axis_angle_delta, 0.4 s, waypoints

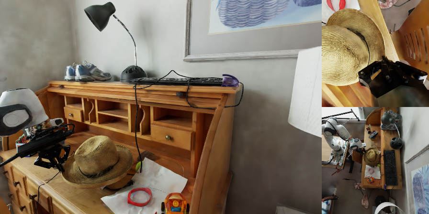R 447 23 83, 26 -9 -96, -90 33 -28, 6. Camera 238 -663 464, 77 61 -20, 62 -79 0

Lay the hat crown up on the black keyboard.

position: -1.7 0.1 8.2; rotation: -0.16 0.10 -0.98 2.8; gripper: 0.0
